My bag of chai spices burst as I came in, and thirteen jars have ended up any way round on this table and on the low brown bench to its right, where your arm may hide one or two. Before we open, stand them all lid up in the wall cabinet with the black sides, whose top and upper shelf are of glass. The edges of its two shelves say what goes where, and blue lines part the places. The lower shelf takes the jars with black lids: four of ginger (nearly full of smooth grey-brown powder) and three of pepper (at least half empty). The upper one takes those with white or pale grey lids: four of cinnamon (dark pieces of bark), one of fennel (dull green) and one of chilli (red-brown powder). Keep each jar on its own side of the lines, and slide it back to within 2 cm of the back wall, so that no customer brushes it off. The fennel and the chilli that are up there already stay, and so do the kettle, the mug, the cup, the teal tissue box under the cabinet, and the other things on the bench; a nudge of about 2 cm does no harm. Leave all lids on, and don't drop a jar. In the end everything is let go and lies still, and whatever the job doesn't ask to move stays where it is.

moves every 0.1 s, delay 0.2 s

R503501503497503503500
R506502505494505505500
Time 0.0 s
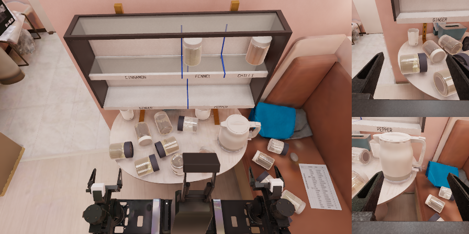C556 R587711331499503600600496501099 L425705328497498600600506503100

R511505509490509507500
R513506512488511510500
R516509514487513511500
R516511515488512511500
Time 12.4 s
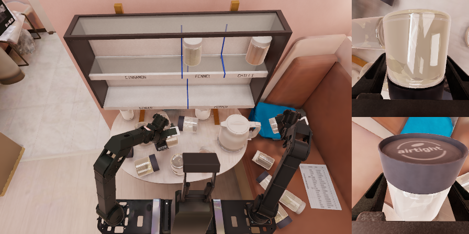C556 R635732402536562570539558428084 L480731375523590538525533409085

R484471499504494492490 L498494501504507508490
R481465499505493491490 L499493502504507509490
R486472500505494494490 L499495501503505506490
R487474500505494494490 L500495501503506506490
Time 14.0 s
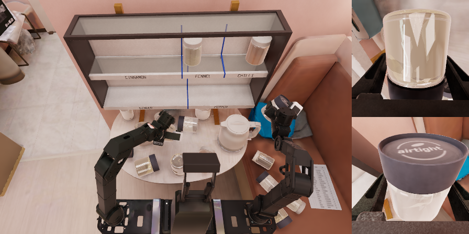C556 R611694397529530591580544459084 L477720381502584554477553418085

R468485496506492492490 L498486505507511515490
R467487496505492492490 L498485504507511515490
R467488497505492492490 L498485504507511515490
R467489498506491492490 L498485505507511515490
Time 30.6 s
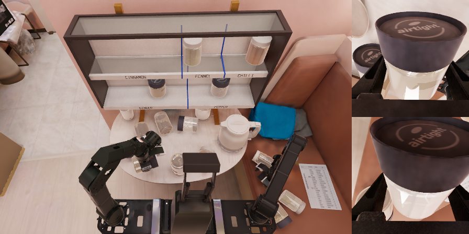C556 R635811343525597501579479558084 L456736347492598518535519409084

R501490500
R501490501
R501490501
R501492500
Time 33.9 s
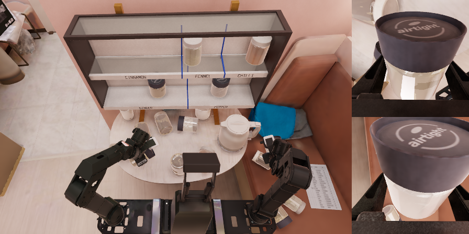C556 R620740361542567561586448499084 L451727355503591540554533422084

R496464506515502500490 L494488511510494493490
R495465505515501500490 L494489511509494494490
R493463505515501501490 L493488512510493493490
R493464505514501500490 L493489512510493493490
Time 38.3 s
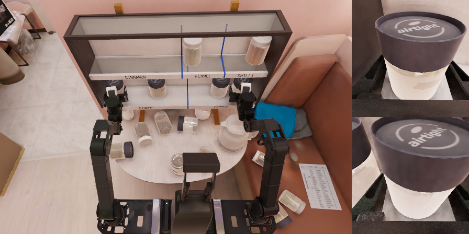C556 R578701434509515598600499491084 L417697436483503599599501517084

R500497509 L500501508
R500496506 L500501505
R500496503 L500501502
R501495501 L501501501
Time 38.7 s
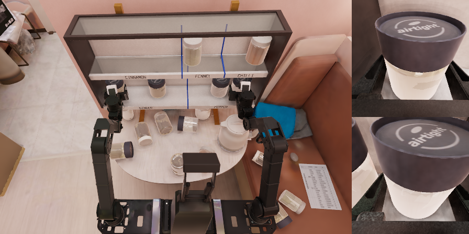C556 R578701437509515598600499491084 L417697438483502599599501517084

R501494501
R500494501
R500494501
R500495501
R500497501
R500497500
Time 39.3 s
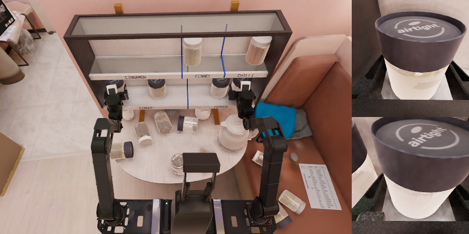C556 R578700437509514599600499491084 L417697439483502599599500517084

hold
hold
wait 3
R500500500500500500514
R500501500500500500511
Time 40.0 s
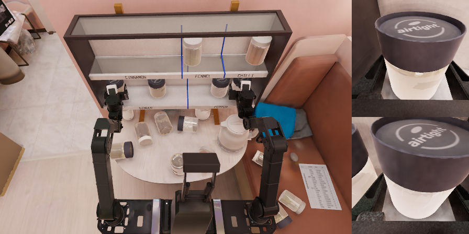C556 R578700437509514599600500491084 L417697439483502599599500517084

R499500500500500500509
R498504500
R496502485
R495499471
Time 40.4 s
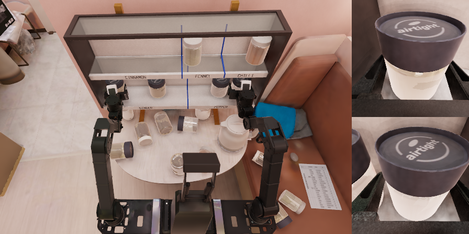C556 R578698436510512599600500490094 L417697439483502599599500517084

R493496462
R495499475
R496501475
R496502469
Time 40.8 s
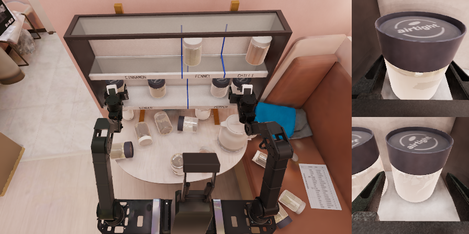C556 R577695426509511599600500491094 L417697439483502599599500517084

R495501475
R499500474498501502505
R503504468496503504505
R502503475497502503500
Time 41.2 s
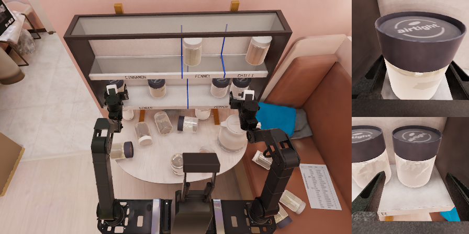C556 R577694417510512599599501489096 L417697439483502599599500517084

R507504477498504504500
R514510473496507507500
R510509479496504505500
R514508481496505505500
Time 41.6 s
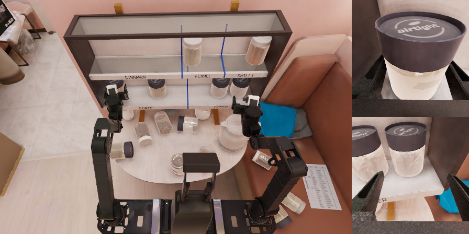C556 R580695407516516597598509483098 L417697439483502599599500517084

R523513478495509508500
R523512478495509507500
R524511480496508507500
R528514480496509509500
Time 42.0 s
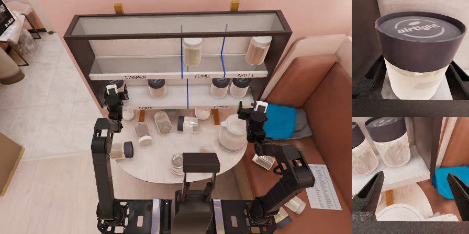C556 R588697398524522595594519472098 L417697439483502599599500517084

R521512485496507506500
R521512486496506506500
R526515484496508509500
R527515483496509508500
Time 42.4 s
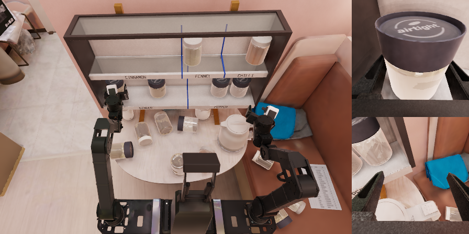C556 R596699393529527592589527464098 L417697439483502599599500517084

R524515484496508507500 L500500500500500500514
R523516484496507508500 L499499500500500500510
R527519481495510510500 L501499497500500500508
R528522479494511511500 L502501493
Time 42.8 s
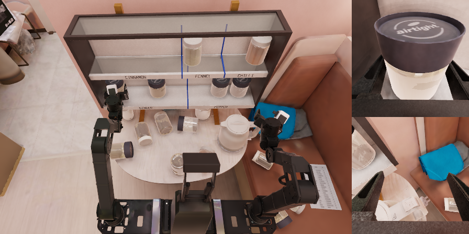C556 R607705387536535586579537452098 L417697439484501599599500516094

R522519482495509508500 L502501491
R521521481494510508500 L503500481
R521524479494511510500 L505500472
R515519484495508507500 L504500478
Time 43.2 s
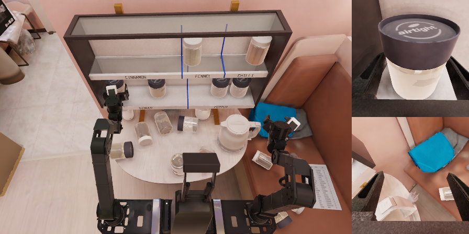C556 R616710381542544580569543441098 L418697435483501599599500517094

R514521484495508507500 L504501476
R516527482494510509500 L505501469
R516528481493510508500 L505502469
R514530481493509509500 L505501469498502502505
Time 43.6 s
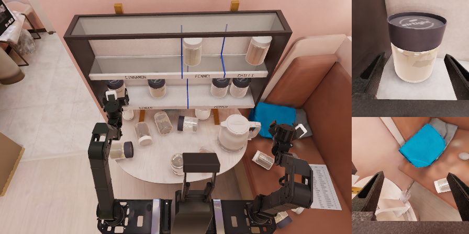C556 R622717375546552572555547431098 L420696425483501599599500517094

R514532480493510510500 L505505467495503504505
R510525484494508507500 L504504477496502503500
R508524486494507506500 L503506481494503505500
R509526485494508507500 L503511480490506508500
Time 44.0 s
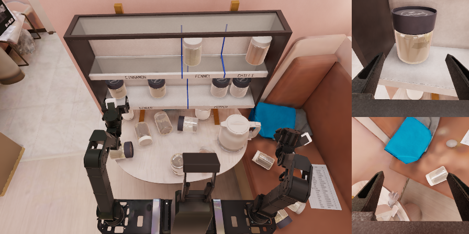C556 R628727369548562562541546422098 L421695414486502599599503514098

R511531482493510508500 L502515477487507510500
R510532481493510508500 L499512478487507511500
R510531480493509508500 L499514480486508511500
R510531481493509509500 L498514480486508511500
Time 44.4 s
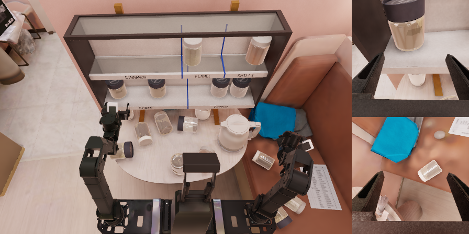C556 R632735363549570552527545415098 L424699407496516599598518502098

R510531481494510509500 L498514480486508511500
R510531481494510508500 L498513481487508511500
R509531480493510508500 L498512482487508511500
R509530480493510509500 L498513482487509511500
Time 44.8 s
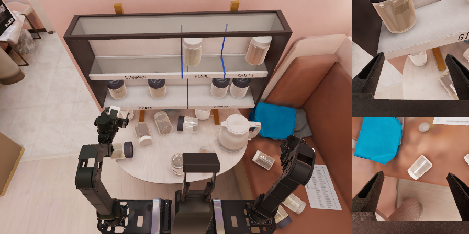C556 R636746357548578541511541409098 L424705400504535594593532484098

R509530480494510509500 L498512483487509511500
R510529480494511509500 L498513482487509511500
R509529481494511509500 L498513482487509511500
R509529482495510508500 L498513482487509511500
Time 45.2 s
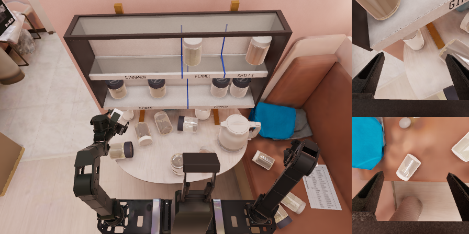C556 R641756350544585529494535406098 L424710393510552585583542464098

R508529481495510508500 L498512482487509510500
R508529481495510508500 L498512481487509510500
R509529482495510508500 L497512481487510510500
R509529482495510508500 L498512481487510510500
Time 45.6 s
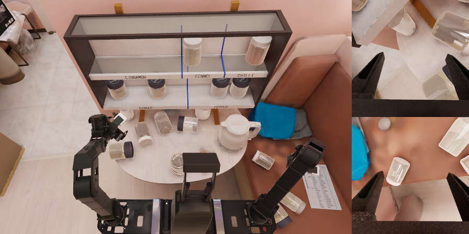C556 R645768342537591516476527407098 L424716385512570571568547443098

R508528481495510508500 L497512481487509510500
R508528481495510508500 L498512481487510510500
R507529481495510508500 L498513481486510510500
R507529481496510508500 L497514481486510510500
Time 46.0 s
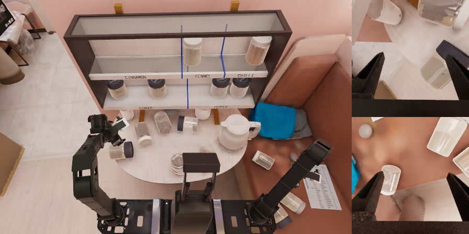C556 R649776337531595508463520409098 L423719378511580559553545428098

R506529481496510507500 L498514482486511510500
R506528481496510507500 L498513482485511510500
R505528481496509507500 L498513482486510509500
R506525482496509507500 L498512484487509508500
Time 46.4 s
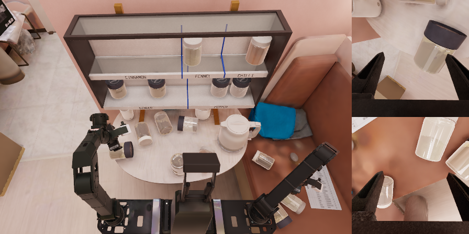C556 R652787330523597500450512414098 L422724372506591541535537414098

R503519488497506505500 L499509488491507505500
R502515491498505504500 L500507491493505504500
R501514491498505504500 L499506492494504504500
R501514490498505504500 L500505492494504503500
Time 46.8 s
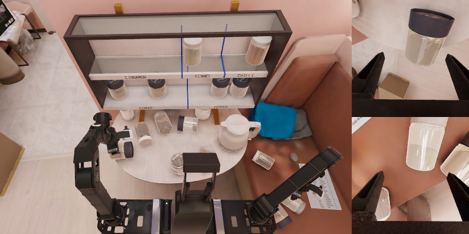C556 R655794326518598495442506419098 L421727367502595530523529407098

R500512491498503503500 L499505493495503503500
R499510493499503503500 L499504494496503502500
R499508494499503503500 L500504494496503502500
R499508494499503503500 L500504494496502502500
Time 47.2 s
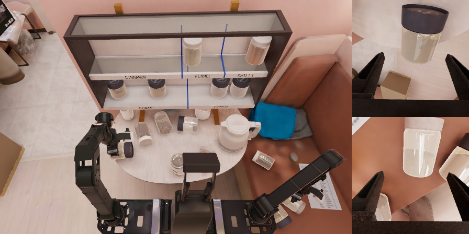C556 R656798323514599493438503422098 L421728366500597525518525405098

R499508494499502502500 L500504495496502502500
R498508494499502502500 L499504495496502502500
R497506496499502502500 L500503496497502501500
R497504498 L500502496
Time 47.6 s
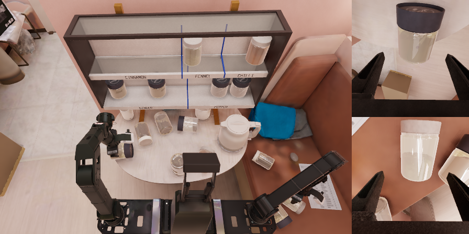C556 R656800321512599491436501423098 L421729365498598522515522404098

R498502498 L500501497
R497502498 L500501497
R497502498 L500501497
R496502498 L500501497
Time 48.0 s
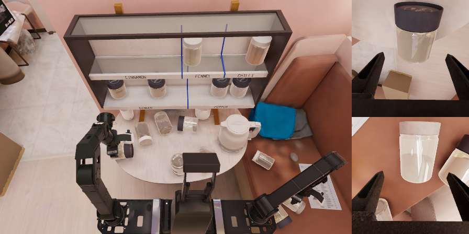C556 R657800321512599491435502424098 L421729364498598521514522403098

R497502498 L500501498
R498501499
hold
hold
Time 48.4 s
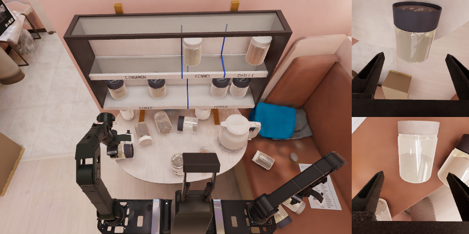C556 R656801321511599491435501424098 L421729364498598520514521403098

hold
R501515497 L501515503
R503529494 L502530506500502500500
R502532493 L501532504
R503531494 L500532504
R506533497 L500534506
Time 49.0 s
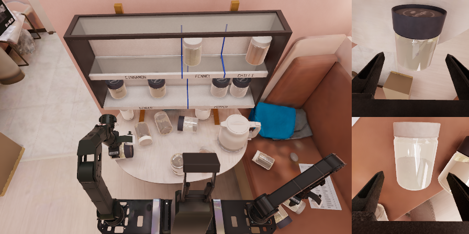C556 R656809319510599490434499425098 L421737366498598520512520403098

R505531498 L500532505
R503526498 L500527503
R503514499500500500460 L500514502500500500460
R504504500500500499460 L500505500500500500460
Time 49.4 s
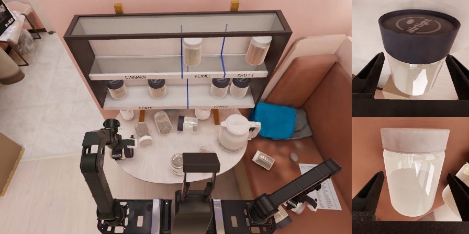C556 R657821317510599490434499425098 L421749368498598520511520403098

R503500501500500499460 L500500500500500500460
R502499501500500500460 L500500500500500500460
R502491501500500500460 L500491500500500500460
R502483501501500499460 L500483500500500500460
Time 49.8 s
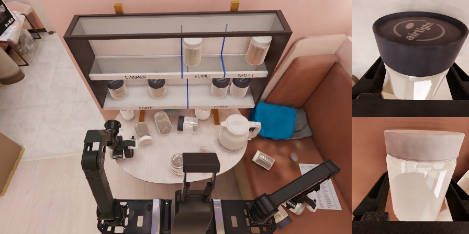C556 R657822317510599490434499425078 L421750368498598520511520403084

R503472501 L500472501
R502465500 L499463505
R502468501 L499466505503500500490
R502474501 L499472505
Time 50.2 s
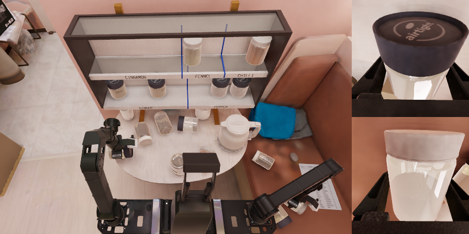C556 R658814317511599490434500425078 L421743367498599517511517402084

R500486500 L499484503
R500494500 L499491503
R499498500 L499496502
L499497502
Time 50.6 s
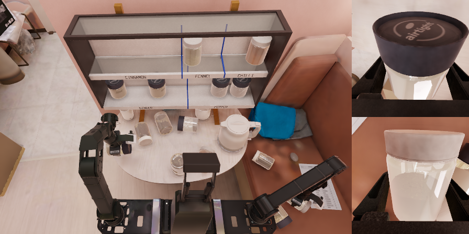C556 R658807318511599491434500425078 L421736367498598518511518402084

L499497502
R501498500 L499497502
L499497502
L499498501
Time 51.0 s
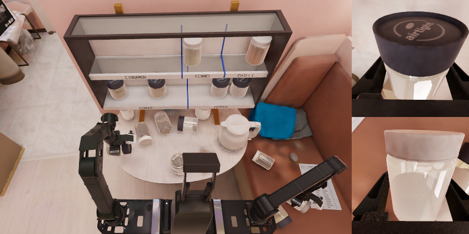C556 R658807318511599491434500425078 L421736368498598519511519402084

hold
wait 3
R497487507501497498490
R493475513503493496490
R491467518504490494490
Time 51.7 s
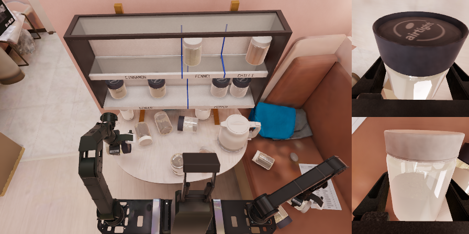C556 R657804318512599492436502423078 L421736368498598519511519403084

R490466518504491494490
R489467517504491494490
R492477512503493496490
R492477513503493496490
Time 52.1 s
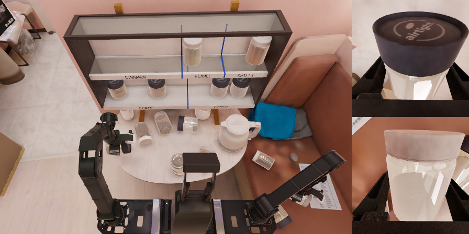C556 R654791325521598499446511417078 L421736368498598519511519403084

R490472515504492494490
R489466518505490493490
R492475514504493495490
R492477513504493495490
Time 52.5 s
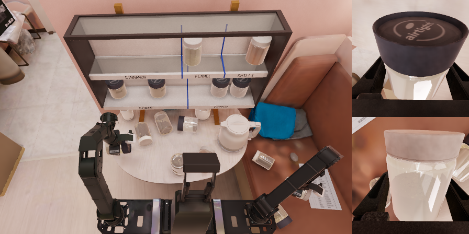C556 R651782329526596506455518413078 L421736368498598519511519403084

R489473514504491494490
R489467518506490492490
R493475514505493494490
R492476513504493494490
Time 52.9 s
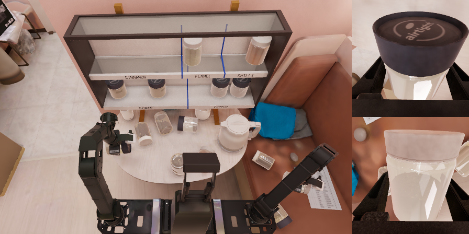C556 R647771334533593515466526410078 L421736368498598519511519403084

R489472514505492493490
R487466518506490492490
R492478512504493494490
R491478512504493494490
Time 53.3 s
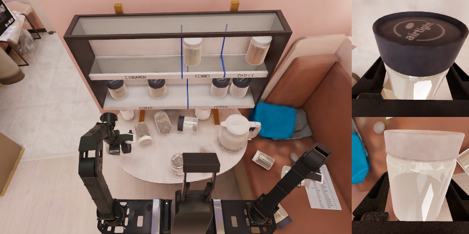C556 R643761339539589524478534409078 L421736368498598519511519403084

R489474514505491494490
R488466518507490491490
R489465518508490491490
R487466518507489491490
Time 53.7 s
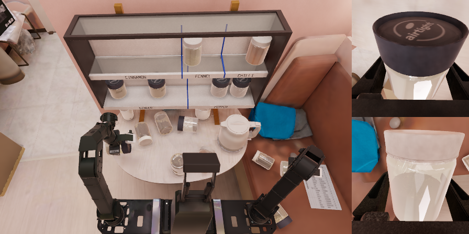C556 R639751344543584534491542410078 L421736368498598519511519403084

R487468517507490491490
R487467517507490491490
R487466517507490491490
R488466517507491491490
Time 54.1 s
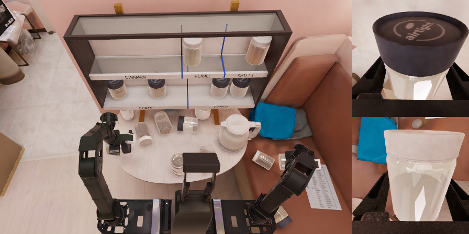C556 R634739349546576547508549413078 L421736368498598519511519403084

R488465518508490491490 L502498502502498498490
R487464518508490491490 L504496504504496496490
R488464517508490491490 L504495504505496496490
R487463517508490491490 L505493506507495495490
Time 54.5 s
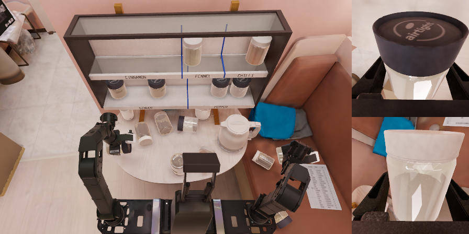C556 R628725355547565561527555421078 L422735368501598522514522403084

R486463517508490491490 L507492508509493493490
R485463517508490491490 L507491508509493492490
R485463517508490491490 L507490507509493492490
R484463517508490491490 L507490508509493492490
